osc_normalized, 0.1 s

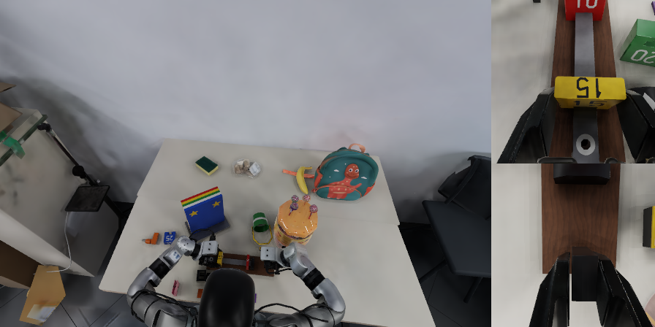R 254 -134 31, 1 42 -91, 100 -1 0, 14. L 257 66 37, -1 -77 -64, -100 1 0, 45. Camera -78 -38 1030, 64 3 -77, 8 -100 3

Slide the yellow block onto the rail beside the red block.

[0.000, 0.000, 0.000, 0.000, 0.000, 0.000, 1.00, -0.001, -0.043, -0.001, 0.007, 0.003, 0.003, 0.04]
